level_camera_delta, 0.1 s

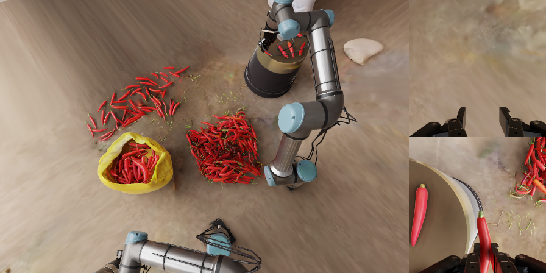R 330 938 810, 0 100 1, -81 1 -59, 17. L -374 1111 -263, 0 100 0, -4 0 -100, 49. Camera 1328, 0 95 31, 100 0 0

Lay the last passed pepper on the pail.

R559482515500495500501 L500500500500500500501
